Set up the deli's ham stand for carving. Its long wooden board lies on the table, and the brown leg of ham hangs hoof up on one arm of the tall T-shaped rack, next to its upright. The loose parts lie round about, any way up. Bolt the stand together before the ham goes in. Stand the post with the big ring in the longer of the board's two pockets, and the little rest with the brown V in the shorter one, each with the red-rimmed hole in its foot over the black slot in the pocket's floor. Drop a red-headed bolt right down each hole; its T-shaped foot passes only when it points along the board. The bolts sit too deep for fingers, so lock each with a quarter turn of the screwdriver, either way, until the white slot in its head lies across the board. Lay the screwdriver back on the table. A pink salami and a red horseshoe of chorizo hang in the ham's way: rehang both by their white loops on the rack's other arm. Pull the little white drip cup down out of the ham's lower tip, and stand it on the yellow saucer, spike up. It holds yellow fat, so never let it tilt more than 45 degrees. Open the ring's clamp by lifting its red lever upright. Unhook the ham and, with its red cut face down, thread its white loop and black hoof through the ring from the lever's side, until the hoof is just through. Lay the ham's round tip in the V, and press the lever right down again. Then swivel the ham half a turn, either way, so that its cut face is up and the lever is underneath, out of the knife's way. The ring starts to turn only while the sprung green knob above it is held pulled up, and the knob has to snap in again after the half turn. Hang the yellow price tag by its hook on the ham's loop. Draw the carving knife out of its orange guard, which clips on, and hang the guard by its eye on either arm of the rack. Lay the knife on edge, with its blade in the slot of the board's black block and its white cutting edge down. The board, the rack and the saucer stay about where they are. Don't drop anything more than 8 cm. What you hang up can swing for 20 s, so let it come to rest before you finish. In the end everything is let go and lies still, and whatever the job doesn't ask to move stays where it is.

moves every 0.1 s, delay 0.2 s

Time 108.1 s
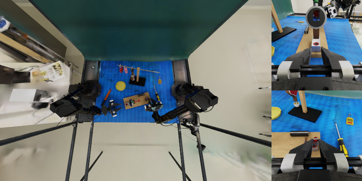C579 R534683267477543587596498527012 L470687249596510526526501403020

R495494498
R496495498
R497496498
R498498499
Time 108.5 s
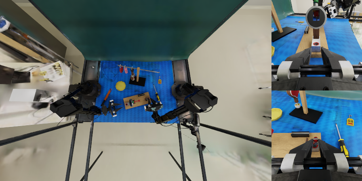C579 R533682266476542587596499527012 L470687249596510526526501403020

hold
hold
hold
hold
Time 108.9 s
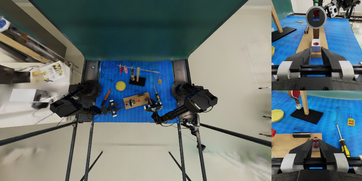C579 R533682266476542587596501527012 L470687249596510526526501403020

R500503501499501500490
R500506501
R500508501498501500490
R499509501
R499507502
R500504502
R500502502
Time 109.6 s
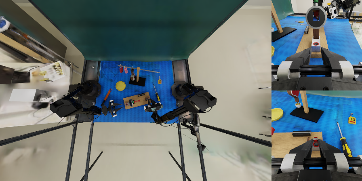C579 R533684266475543587596501527012 L470687249596510526526501403020

R500501502
R500503502
R500505502
R500505502
R500506502
R500506502
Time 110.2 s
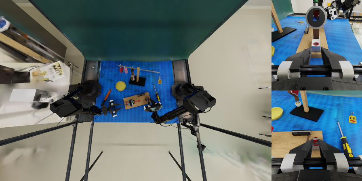C579 R533685266476543587596501526012 L470687249596510526526501403020

R500507502
R500505502
R500503502
R500501502
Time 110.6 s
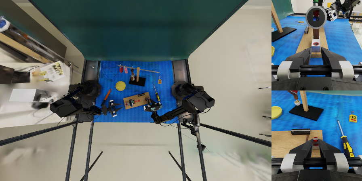C579 R533687266476543587597501526012 L470687249596510526526501403020

R500501502
R500501502
R500501502
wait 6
R500501501502501500490
hold
hold
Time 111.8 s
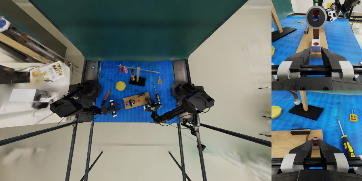C579 R533687266476543587597501526012 L470687249596510526526501403020

R499499499501500500514
R499499500500500500508
R499500499500500500506
hold
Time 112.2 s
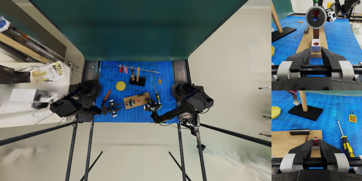C579 R533687266477542588597501525020 L470687249596510526526501403020

hold
hold
R501496493
R503494488
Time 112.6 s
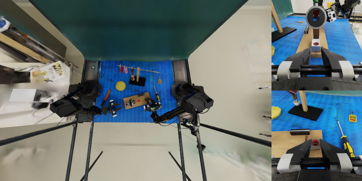C579 R533687266477542588597501525020 L470687249596510526526501403020

R504493485
R504494484
R504494485
R504495487
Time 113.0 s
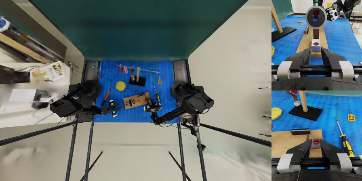C579 R533685263478542588597502524020 L470687249596510526526501403020

R504496489
R504496489
R504496489
R503497489
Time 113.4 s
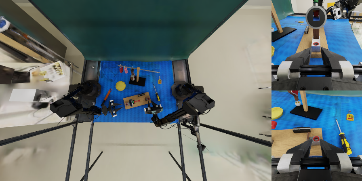C579 R534684260478542588597501524020 L470687249596510526526501403020

R503498492
R502499495
R502500496
R502499496
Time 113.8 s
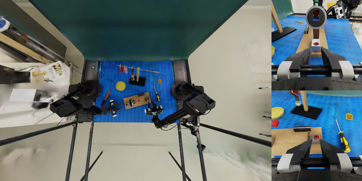C579 R534683259478542588597502524020 L470687249596510526526501403020

R502500496
R501499496
R501500498
hold
hold
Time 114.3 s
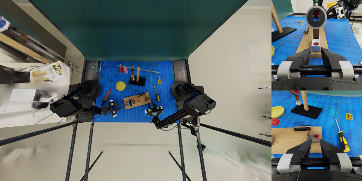C579 R535683258477542588597501525020 L470687249596510526526501403020

hold
R510500498498499503525
R519500495497499505525
R536508489492500504514
R548515485489502502500
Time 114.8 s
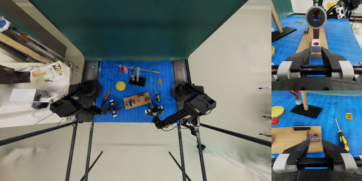C579 R537683257476543587597504525043 L470687249596510526526501403020

R552522497492501498500
R551525512498499494500
R538520518501498494500
R526513518502499495500
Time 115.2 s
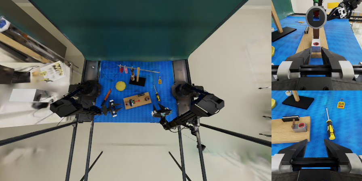C579 R554690254476550583597505525044 L470687249596510526526501403020

R517507514502499497500
R514505513
R510503509
R507501506
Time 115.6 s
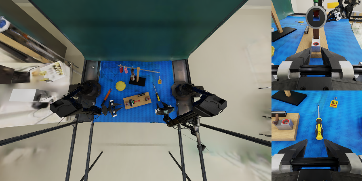C579 R560694258476550583596500527044 L470687249596510526526501403020

R504500505
R503500505
R503500505
R503500504
R503500503
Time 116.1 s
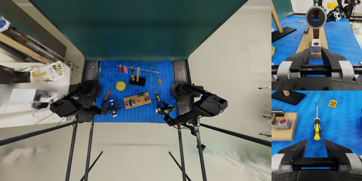C579 R561694259476550583596500528044 L470687249596510526526501403020

R501500502
R501500502
hold
hold
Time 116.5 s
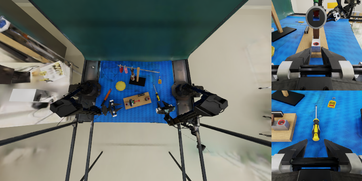C579 R562694260477550584596500527044 L470687249596510526526501403020

hold
R498504508
R497508514
R496508514
R496508514
R496507514
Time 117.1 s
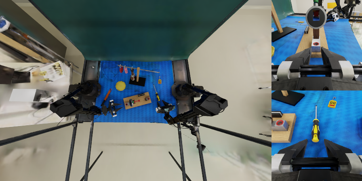C579 R561695262476550583596500528044 L470687249596510526526501403020

R497507513
R498507512502501499500
R498507511
R498507511
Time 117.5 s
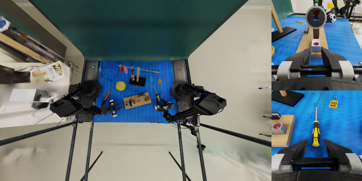C579 R560697266476551583596501528044 L470687249596510526526501403020

R498507510
R499507509
R499505507
R500503505
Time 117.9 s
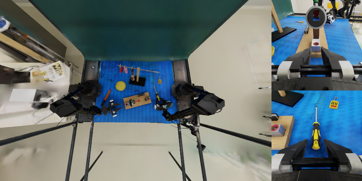C579 R559699268476550583596501527044 L470687249596510526526501403020

R500503504
R500503504
R501503504
R501503504
R501502503
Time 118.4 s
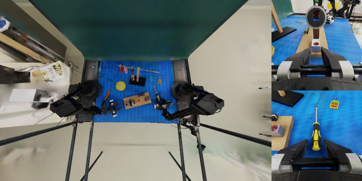C579 R559699268476550583596500527044 L470687249596510526526501403020

R500501502
R500500501500500499470
R500500501500501500470
R500500501500500500482
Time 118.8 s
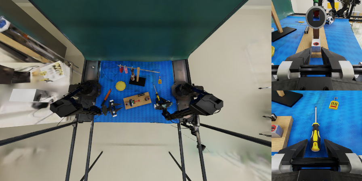C579 R559699269477549584596500527032 L470687249596510526526501403020

R500500500500500500487
R500500499500500500487
R500500499500500500487
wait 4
R500488500500500498490
R500475500501499497490
R496466497500495491490
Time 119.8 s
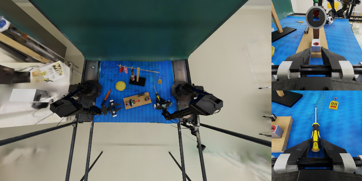C579 R560699269478549584596498527028 L470687249596510526526501403020

R493462496500491484490
R490464494498487478490
R487465492497484475490
R484465490496482473490
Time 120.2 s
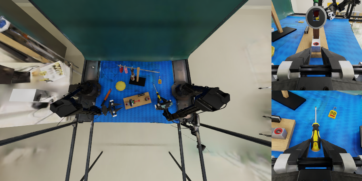C579 R559688269479552583590478537028 L470687249596510526526501403020

R484463490495480473490
R485463492495479474490
R486463492495478475490
R487464494496477476490
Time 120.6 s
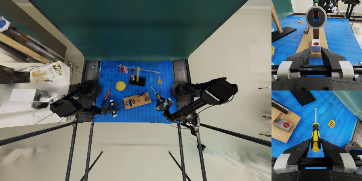C579 R556676267481562576563448558028 L470687249596510526526501403020

R487465494496477476490
R486466495496476477490
R487468495496475478490
R487469496496474479490
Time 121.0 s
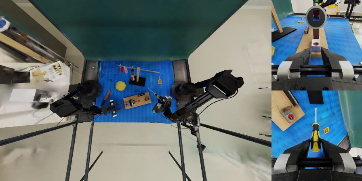C579 R554666267483570570520433572028 L470687249596510526526501403020

R487470496497474479490
R487471497497474480490
R487472497497473480490
R487474497497473480490
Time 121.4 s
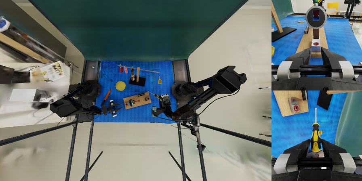C579 R551657267485576563472435571028 L470687249596510526526501403020

R486475496498472481490
R485478497498472482490
R485479497498472482490
R484481497498472482490
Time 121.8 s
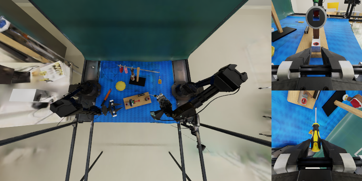C579 R549651267487580558431450553028 L470687249596510526526501403020

R484483497498472482490
R482486497498471482490
R480490497498470482490
R477494497497470482490
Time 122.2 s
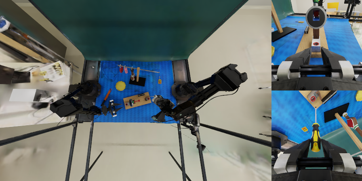C579 R545647267489584554406474522028 L470687249596510526526501403020

R476497497497470482490
R473502499496475487490
R471506501495480492490
R477503500495489498490
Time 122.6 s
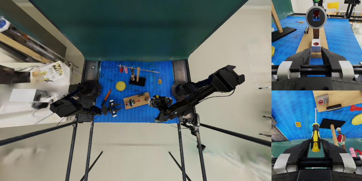C579 R539648268492587549401500485028 L470687249596510526526501403020

R486499498496495501490
R491495496497498502490
R492494496498498503490
R493494496498499503490
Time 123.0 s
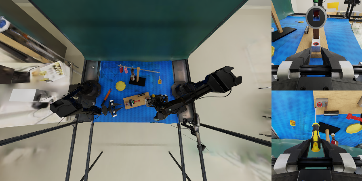C579 R535650269493589546403504476028 L470687249596510526526501403020

R493494496498499503490
R495496497
R497497498
R498499499
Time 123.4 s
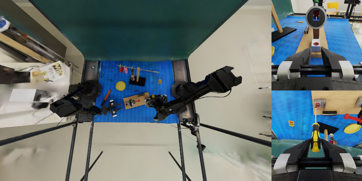C579 R533649268490589544403502476028 L470687249596510526526501403020

hold
hold
hold
hold
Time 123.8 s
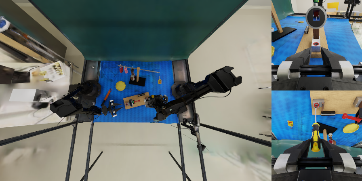C579 R533648268490589544403501475028 L470687249596510526526501403020

R500504501500504501490
R500506501500507501490
R500508502500508501490
R500505502500505500490
R500502502
hold
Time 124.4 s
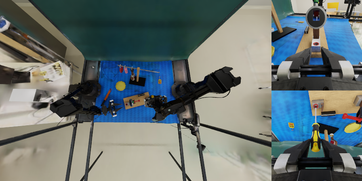C579 R533650268492589545402500481028 L470687249596510526526501403020

hold
R501502501
R500504500
R501506500
R502509501
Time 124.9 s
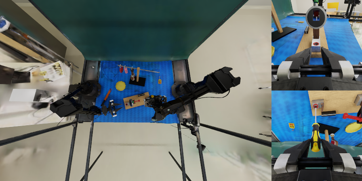C579 R532651268492589544402500482028 L470687249596510526526501403020

R502507501
R503506502
R504505502
R503505502
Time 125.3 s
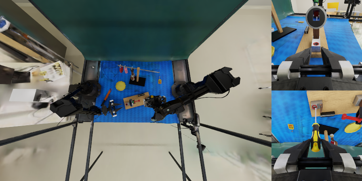C579 R532651267491589544402499482028 L470687249596510526526501403020

R503505502
R503505502
R503503501
R502502501
hold
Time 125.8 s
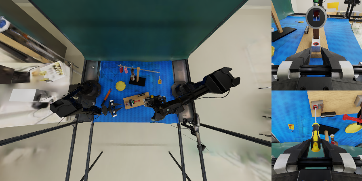C579 R532652268492589544402500482028 L470687249596510526526501403020

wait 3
R500502500
R500506501
R500508500500501501490
R500509501
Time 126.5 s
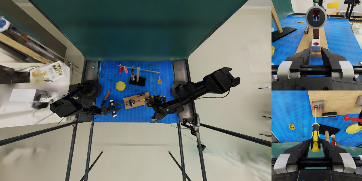C579 R533653268492589545402500482028 L470687249596510526526501403020

R499506501
R500505500
R500505500
R500504499
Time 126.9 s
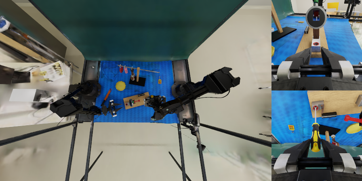C579 R533654268491589545401499483028 L470687249596510526526501403020

R500504499
R500504499
R500504499500507499490
R500504499500515499490
R500504499500520499490
R500504499499522499490
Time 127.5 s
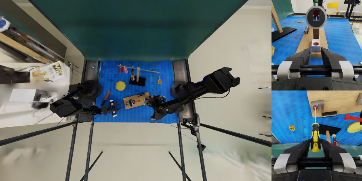C579 R533654268494589546400498491028 L470687249596510526526501403020

R500504499499521498490
R500504499499522498490
R500504499499522498490
R499504499498522498490
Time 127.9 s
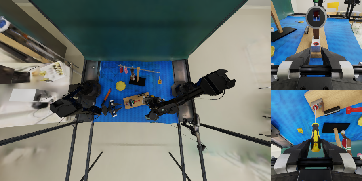C579 R533654268506589546402498518028 L470687249596510526526501403020

R500504499498522498490
R500504499499522499490
R499504498499521499490
R499504498499521499490
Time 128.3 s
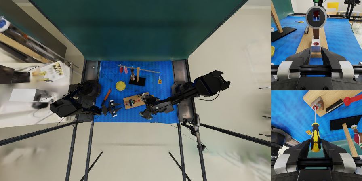C579 R534654268518589541410498544028 L470687249596510526526501403020

R499505498498522498490
R499505498498522498490
R499505498499522499490
R499505497499521499490
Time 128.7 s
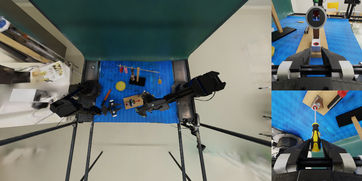C579 R534654268529589535425499567028 L470687249596510526526501403020

R499505498499521499490
R498505498498521499490
R498505498498521499490
R498505498498521499490
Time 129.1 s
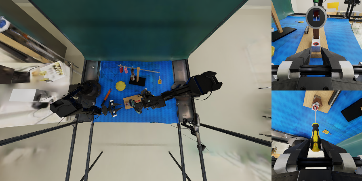C579 R535654268537589525446498584028 L470687249596510526526501403020

R498505497499521499490
R497505497499521499490
R497505498499519499490
R498505498499518499490
